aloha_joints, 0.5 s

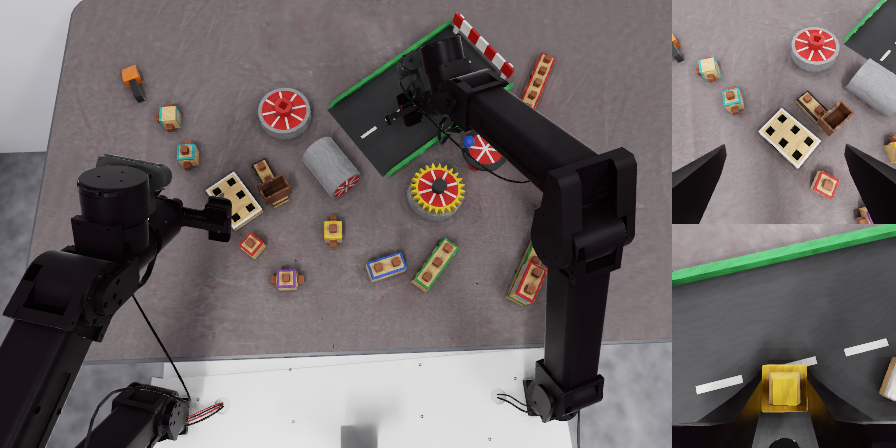R joints 17 132 102 -27 2 -6, 547 -151 25, 51 11 -85, 34 -94 8, 31. L joints -15 62 55 -38 -1 0, 308 230 190, 67 -16 -72, -23 -97 0, 91. Camera 76 32 765, 30 -1 -95, -5 -100 0
[-0.254, 1.085, 0.953, -0.661, -0.022, -0.006, 0.99, 0.288, 2.311, 1.787, -0.478, 0.034, -0.098, 0.34]

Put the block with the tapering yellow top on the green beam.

[-0.254, 1.085, 0.953, -0.661, -0.022, -0.006, 1.00, 0.269, 2.163, 1.812, -0.661, 0.059, -0.045, 0.00]
